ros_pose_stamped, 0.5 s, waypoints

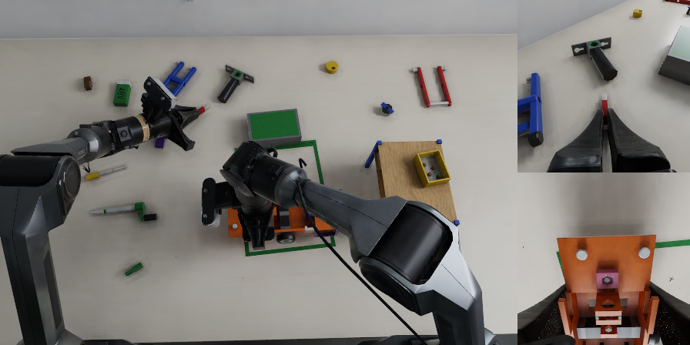R 266 -4 54, 0 -8 -100, 100 2 0, 80. L 518 138 19, 55 -67 -50, -77 -63 0, 5. Camera 3 3 850, 41 -1 -91, -2 -100 0
right_pose: {position: {x: 0.2663, y: -0.0040, z: 0.0543}, orientation: {x: 0.698, y: 0.715, z: -0.029, w: 0.028}}
right_gripper: {position: 0.0800}
left_pose: {position: {x: 0.5180, y: 0.1377, z: 0.0195}, orientation: {x: 0.784, y: -0.370, z: 0.451, w: 0.215}}
left_gripper: {position: 0.0051}

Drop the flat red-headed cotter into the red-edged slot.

right_pose: {position: {x: 0.2533, y: 0.0296, z: 0.0543}, orientation: {x: 0.534, y: 0.845, z: -0.011, w: 0.025}}
right_gripper: {position: 0.0385}
left_pose: {position: {x: 0.5181, y: 0.1378, z: 0.0194}, orientation: {x: 0.786, y: -0.371, z: 0.448, w: 0.210}}
left_gripper: {position: 0.0000}
